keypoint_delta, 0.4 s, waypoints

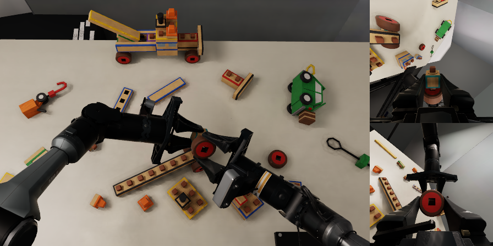R 48 635 246, -78 16 61, 30 -75 59, 51. L 28 652 281, 91 40 4, 31 -76 57, 31. Camera 865, 1 90 43, 100 -1 0

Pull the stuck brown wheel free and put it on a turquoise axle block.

R499503497503482511502502497 L500500500496510493504490507
